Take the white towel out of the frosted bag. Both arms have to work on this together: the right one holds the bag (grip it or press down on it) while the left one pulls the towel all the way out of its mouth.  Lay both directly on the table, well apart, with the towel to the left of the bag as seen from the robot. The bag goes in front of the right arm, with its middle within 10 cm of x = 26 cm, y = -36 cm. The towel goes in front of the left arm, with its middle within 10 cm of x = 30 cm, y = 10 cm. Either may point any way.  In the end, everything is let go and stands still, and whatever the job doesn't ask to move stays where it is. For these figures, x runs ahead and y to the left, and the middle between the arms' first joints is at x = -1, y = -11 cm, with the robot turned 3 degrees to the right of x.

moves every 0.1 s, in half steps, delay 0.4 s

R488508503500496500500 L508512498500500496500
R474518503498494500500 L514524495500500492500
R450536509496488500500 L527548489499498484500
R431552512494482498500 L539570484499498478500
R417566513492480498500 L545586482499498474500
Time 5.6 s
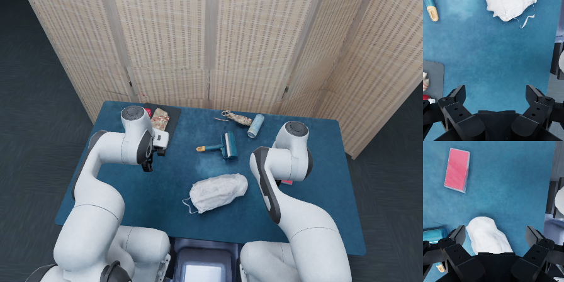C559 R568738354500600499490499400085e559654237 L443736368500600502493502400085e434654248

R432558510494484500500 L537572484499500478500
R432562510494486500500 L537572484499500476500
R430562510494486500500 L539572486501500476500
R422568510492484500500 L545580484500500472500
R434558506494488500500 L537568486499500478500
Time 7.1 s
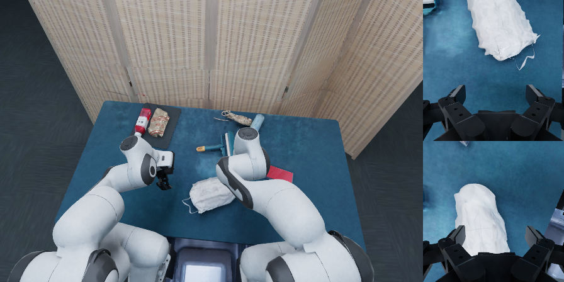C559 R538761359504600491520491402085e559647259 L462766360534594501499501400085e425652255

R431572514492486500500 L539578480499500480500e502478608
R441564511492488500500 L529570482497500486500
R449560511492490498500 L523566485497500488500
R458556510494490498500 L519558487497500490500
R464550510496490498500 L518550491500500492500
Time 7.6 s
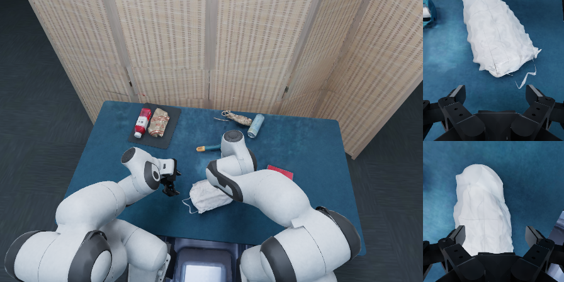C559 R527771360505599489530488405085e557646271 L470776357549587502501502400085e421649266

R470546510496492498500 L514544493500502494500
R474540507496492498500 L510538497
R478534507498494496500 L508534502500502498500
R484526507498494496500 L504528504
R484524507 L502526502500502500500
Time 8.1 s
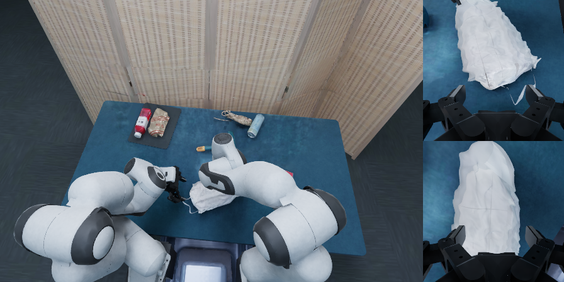C559 R519780361505599486536485408085e554646283 L476785353558582501502500400085e422647279

R486524505 L504524502500502500500
R486526505500496498500 L506524500500502498500
R486528503 L508524498500502498500
R488522503 L504522498
R490518503 L502518500
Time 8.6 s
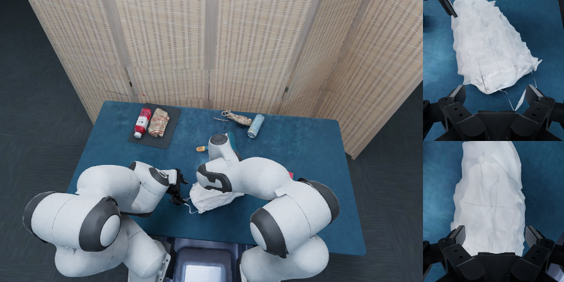C559 R517785362506599485539484410085e553647289 L478788352560580501502500400085e424646285

R492512502 L502514502
R492510502 L502510502
R494508502 L502510502
R494510502 L502510502
R494508502 L502508500
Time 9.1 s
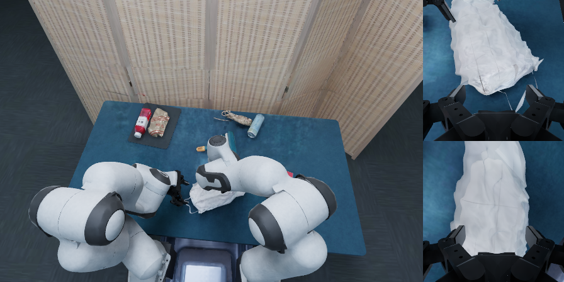C559 R516787362506599485541483410085e552648291 L478790351561579502502500400085e426646288

R494508500 L502506500
R496504500 L502504500
hold
hold
hold
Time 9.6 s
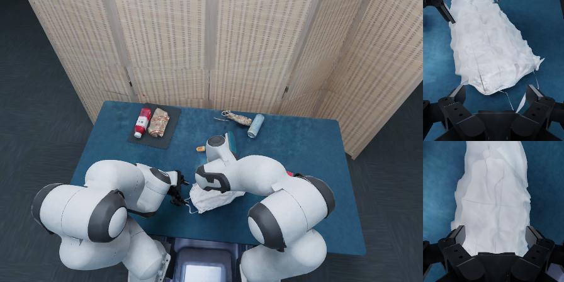C559 R515788362507599485541483410085e552648292 L479791352561579501501500400085e427646290

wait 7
R504498500 L504500498500486498500
R504498502 L508500498500474498500
R504500502 L510504497500466500500
R504504502 L508508494500464504500
R504506502 L507508490500464504500
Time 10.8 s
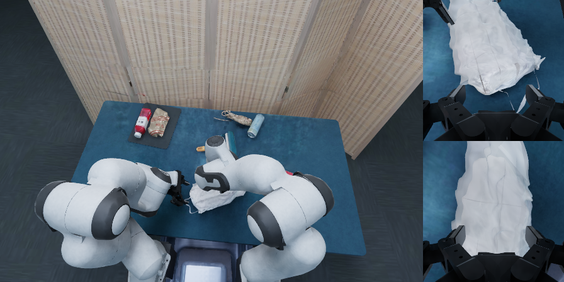C559 R514788362507599485541483410085e551648293 L479792352561579501502500400085e429646291

R504508502 L505508488500464506500
R504512502 L506516492500476506500
R502514502 L508524494500486506500
R502516502 L508530498498496508500
R502518500 L508538502498500508500
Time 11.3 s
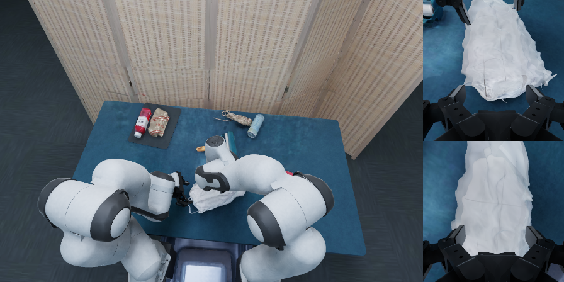C559 R515788362507599485541483410085e551648293 L482792353562577515525499403085e430646292

R504520500 L512538505496502508500
R504520500 L514538505496502506500
R504520500 L514536503496502506500
R504520500 L512534501498502506500
R504522500 L508526500
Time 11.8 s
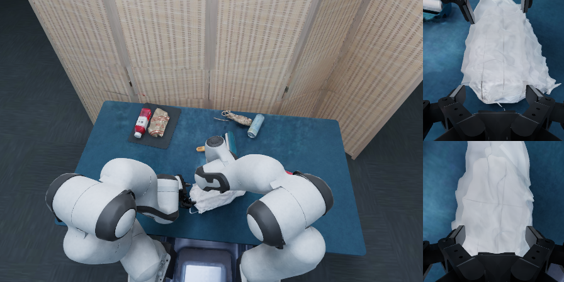C559 R514789363507599485541483410085e551649294 L484794353560577521533500406085e433646294

R504526500 L506522498
R504528500 L504516496496502504460
R506530500 L502512496496502502460
R506530500 L504510496498502502460
R508532498 L504510496498502502460
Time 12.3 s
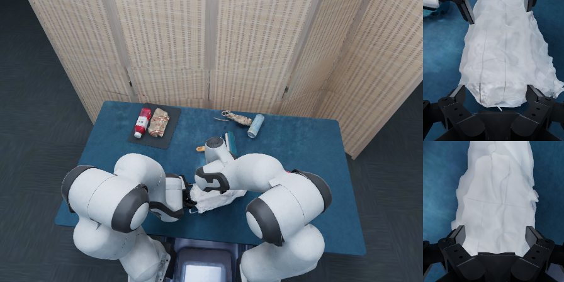C559 R514791363507599485541483410085e551649295 L486798354559578521533500406085e440646298

R508532496 L502510496498502502460
R508532494 L500510498498500502460
R510530491 L498510498498500502460
R510528491 L498508500498500502463
R510528491 L498506502498500502465
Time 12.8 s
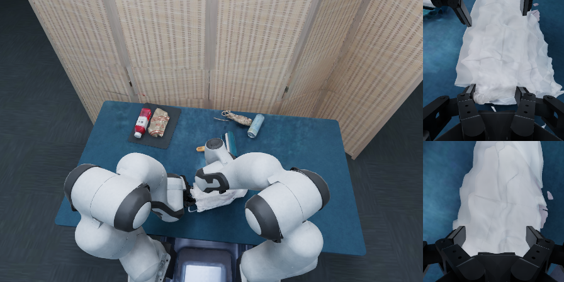C559 R514793363507599486541485410085e551650297 L486798353559578521533500405047e441647299

R510526491 L498506502498500500465
R510526491 L498506502498500500465
R508524492 L498506502
R508524492 L498506502
R508524492 L498506502
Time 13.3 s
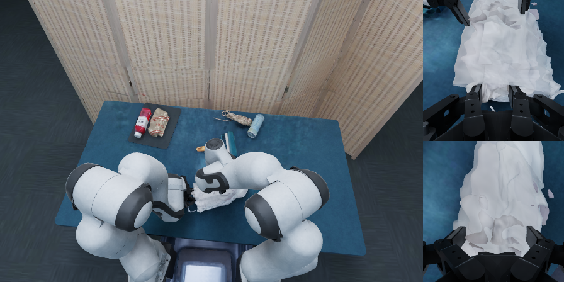C559 R514794364507599486541485410085e551650298 L486799353559578520532500405035e442647299

R508524492 L498506502
R508524492 L498506502
R508524492 L498506502
R508524492 L498506502
R508524492 L498506502
R508524492 L498506502
R508524492 L498506500
R508524492 L488506501
R508524492 L478506499498504502490
R508524492 L454506498498508502490
R508524492 L428506498498512502490
R508524492 L400506495496510502490
R508524492 L379506492496508502490
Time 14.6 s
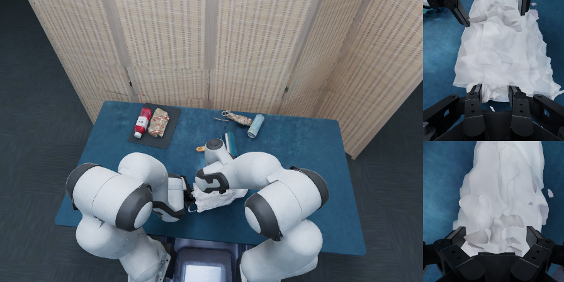C559 R514794364507599486541485410085e551650298 L487799353559578520532500405035e441647299

R508524492 L383506490496504504490
R508524492 L379506490496502504490
R508524492 L379506488496502506490
R510522491 L393506490496502506490
R513520489 L389506490496502506490
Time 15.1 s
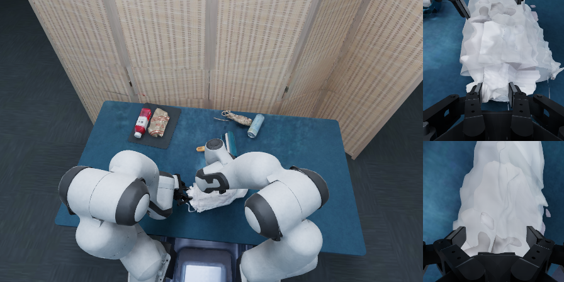C559 R514794364507599486541485410085e551650298 L478799354562577514521501402035e438647300

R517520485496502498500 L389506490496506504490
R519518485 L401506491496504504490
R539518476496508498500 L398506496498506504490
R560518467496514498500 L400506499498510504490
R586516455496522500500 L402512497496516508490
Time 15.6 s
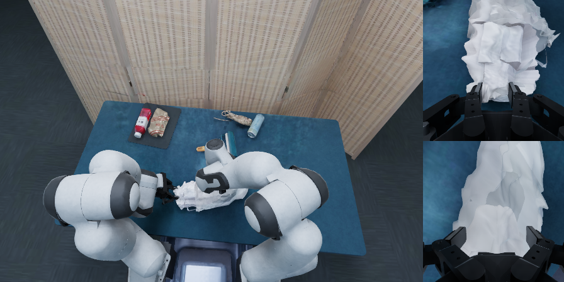C559 R514795364507599486540485410085e551650299 L462799355563577510515501401034e432647299

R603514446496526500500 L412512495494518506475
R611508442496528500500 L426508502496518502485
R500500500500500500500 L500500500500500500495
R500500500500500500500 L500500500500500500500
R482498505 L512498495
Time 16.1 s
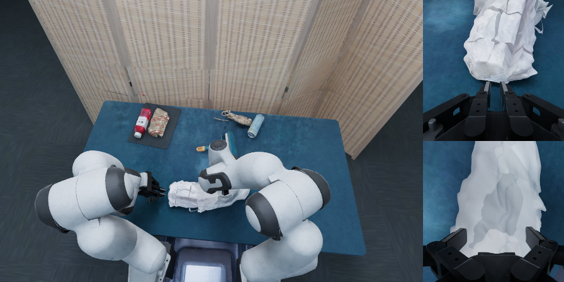C559 R520796362507599485535483408085e551650298 L445799355562578507510501401010e428647299

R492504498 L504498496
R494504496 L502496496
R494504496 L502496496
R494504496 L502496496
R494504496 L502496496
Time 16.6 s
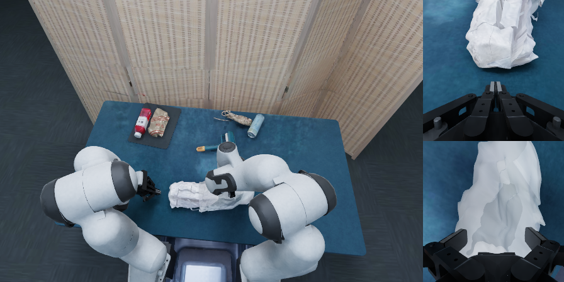C559 R526796360507599484529483406085e553649296 L441800356562579504507499400001e430648303

R494504496 L506492502502504500540
R494504496 L510486505502506500540
R494504496 L527472519502514498540
R494504496 L540458532502520496540
R494504496 L546456536502518494540
R494504496 L542460532500514496540
R496504498 L533470522500510496540
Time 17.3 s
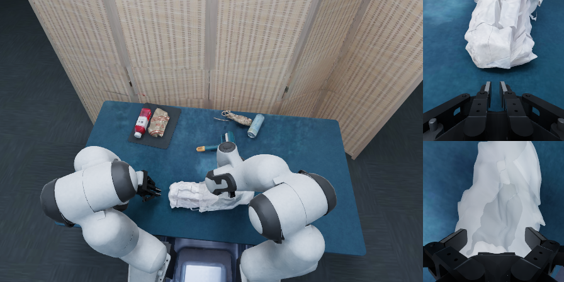C559 R526796360507599484529483406085e553649296 L441800356562579503505500400018e430648303

R496504498 L527478513498508496534
R496504498 L523480511498506496525
R496504498 L517482509498504498516
R496504498 L517484509498504498506
R496504498 L521484509498504498500
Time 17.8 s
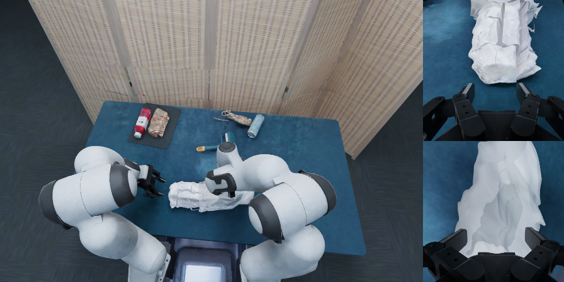C559 R526796360507599484529483406085e553649296 L447795360563578498495501400065e430647301

R496504498 L518486507
R496504498 L514486507
R496504498 L508488506
R496504498 L506488506
R496504498 L506488506
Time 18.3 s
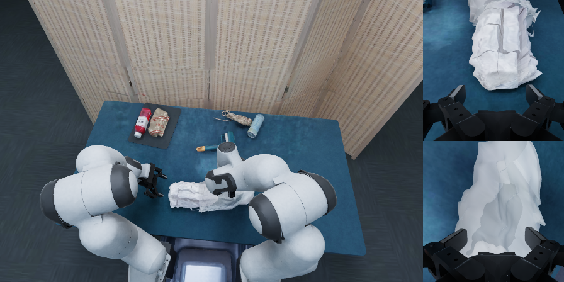C559 R526796360507599484529483406085e553649296 L450794361564577495492501400085e430647301

R496504498 L506488506
R496504498 L504490506
R496504498 L504492504
R496504498 L502494502
R496504498
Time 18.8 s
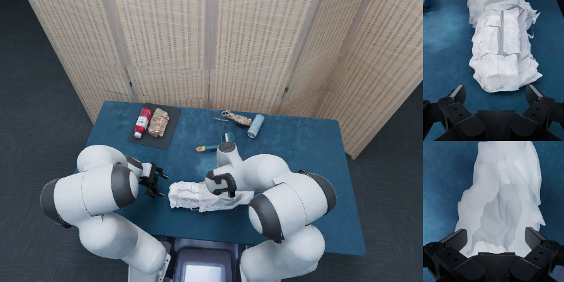C559 R526796360507599484529483406085e553649296 L450794361564577494491500400085e430647301

R496504498
R496504498
R496504498
R496504498
R496504498
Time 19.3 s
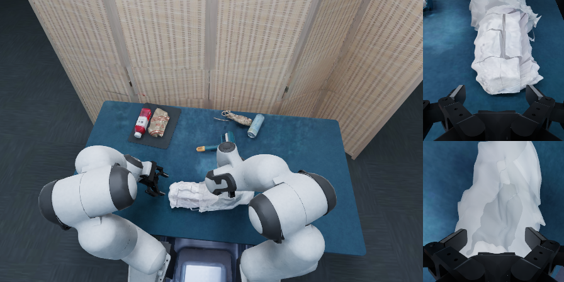C559 R526796360507599484529483406085e553649296 L451792362564577494491500400085e430647300

R496504498
R496504498
R496504498
R496504498
R496504498 L512516495490502501500
R496504498 L524528493480504503500
R496504498 L522528497482504503500
R496504498 L522536503486504505500
R496504498 L521538509492502504500
R496504498 L517532511
R496504498 L515532511
R496504498 L513530511
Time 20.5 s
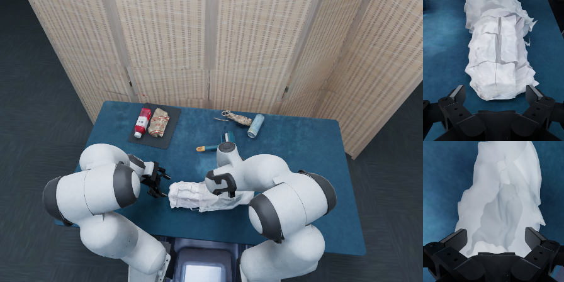C559 R526796360507599484529483406085e553649296 L454793360564576489490494401085e432647303

R496504498 L511528513
R496504498 L511528513
R496504498 L509528514
R496504498 L509526514
R496506498 L505522514
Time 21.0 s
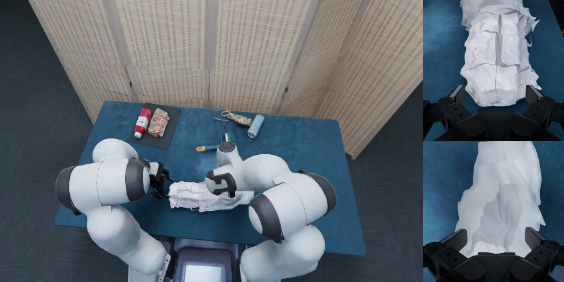C559 R526796360507599484529483406085e553649296 L457797359563576486490490401085e436649308

R496506498 L503518514
R496508498 L501516514504502500460
R496510498 L501514514504502500460
R496512498 L499512510504502500460
R496512498 L500508506502502500460
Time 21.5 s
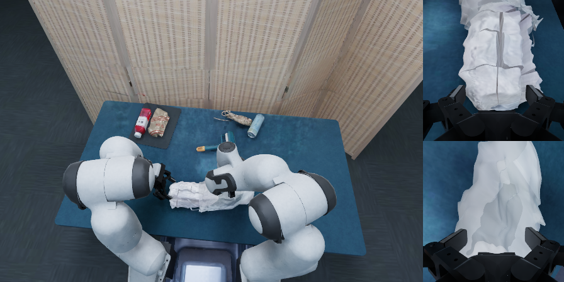C559 R526796360507599484529483406085e553649296 L459800359563576485490489401085e439650311

R496512498 L500506504500502502460
R496512498 L498506500500500502460
R496512498 L488508499500500506460e500500498
R496512498 L484512495500500508463
R496512498 L484512495500500508463
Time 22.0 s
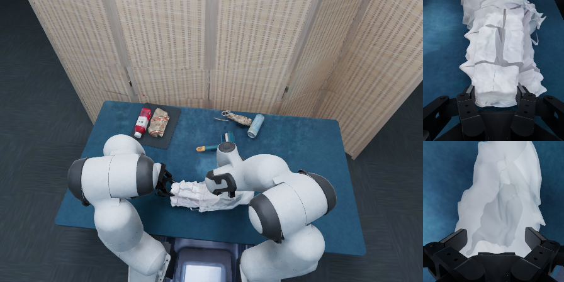C559 R526796360507599484529483406085e553649296 L460800361565575486489491401048e441651313

R496512498 L484512495500500508463
R496512498 L484512495500500508490
R496512498 L484512495500500508490
R496512498 L484512495500500508490
R496512498 L484512495500500508490
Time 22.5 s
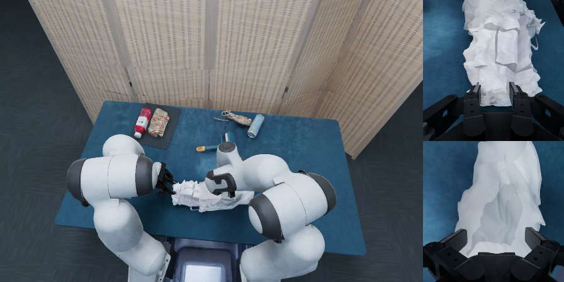C559 R526796360507599484529483406085e553649296 L461799361566574486489492401038e440650313

R496512498 L484512495500500508490
R496512498 L484512495500500508490
R496512498 L484512495500500508490
R496512498 L484512495500500508490
R496512498 L484512495500500508490
R496512498 L484512495500500508490
R496512498 L484512495500500508490
R496512498 L484512495500500508490
R496512498 L484512495500500508490
R496512498 L480510495500500508490
R496512498 L474506495500498508490
R496512498 L462502494500498508490
R496512498 L450500495500498508490
R496512498 L434500494500498508490
R496512498 L417500492502496508490
R496512498 L407500491502494508490
R496512498 L403502489502496506490
R504512496 L405502487502496506490
R512512495498504500500 L407502485
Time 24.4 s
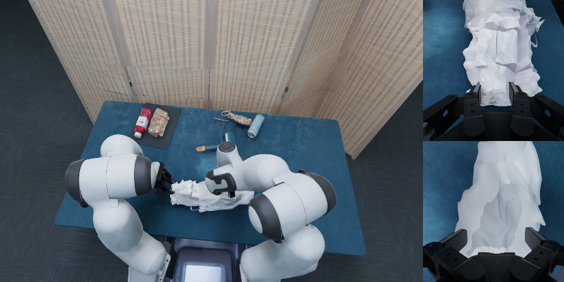C559 R526796360507599484529483406085e553649296 L458799362565574487489492401037e439650313

R534512492498510500500 L411502485500498504490
R557514487498516500500 L415502487
R585514479498522502500 L423502486500498502490
R611512472498526502500 L429502488
R599510473498522502500 L445502487
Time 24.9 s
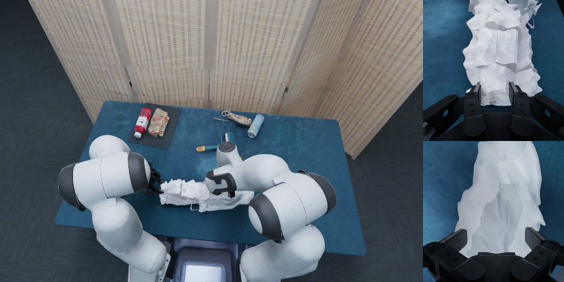C559 R526796360507599484529483406085e553649296 L444799362564576491492494400037e436650313

R600502469500520502500 L451502487
R598498463502520504500 L453502487
R582498464502516504500 L461502486
R590498457502516504500 L461502486
R596496453502518504500 L461502484498500502490
